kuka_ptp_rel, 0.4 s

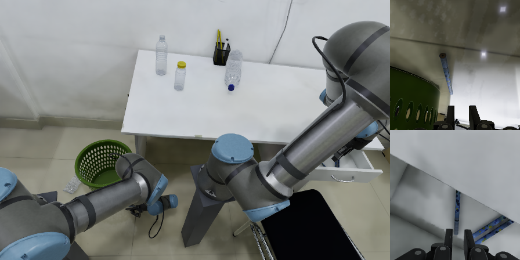R joints -166 -120 -107 -44 89 -88, 6 -896 699, 0 1 -100, 20 -98 -1, 16. L joints -146 -213 -45 -55 133 23, 249 26 60, 28 79 -55, -96 22 -17, 19. Camera -332 0 1478, 58 -29 -76, -28 -95 15

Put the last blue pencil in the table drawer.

R: GRIP(15.9)
L: PTP_REL {A1 0.47, A2 -0.79, A3 3.51, A4 1.11, A5 -1.57, A6 2.70}
L: GRIP(18.4)
